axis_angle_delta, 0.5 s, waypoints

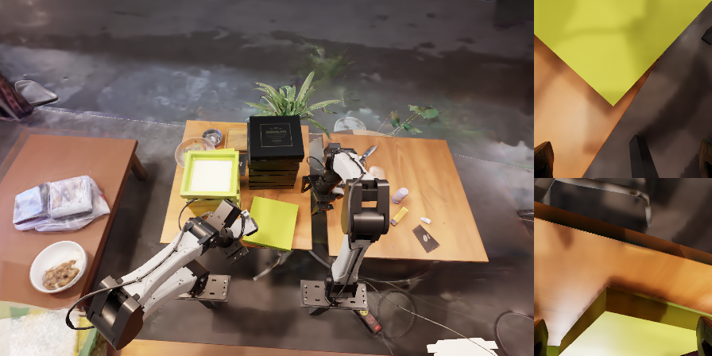R 301 -140 61, -16 37 -92, -93 -37 1, 91. L 137 102 70, 21 -30 -93, -82 -57 0, 91. Camera -162 10 1000, 51 1 -86, 5 -100 3

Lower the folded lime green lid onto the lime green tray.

right position: -0.1 0.0 -0.1; rotation: 0.12 0.99 -0.08 0.3; gripper: 9.2
left position: 0.0 0.0 0.0; rotation: 0.90 0.38 0.19 0.1; gripper: 9.2
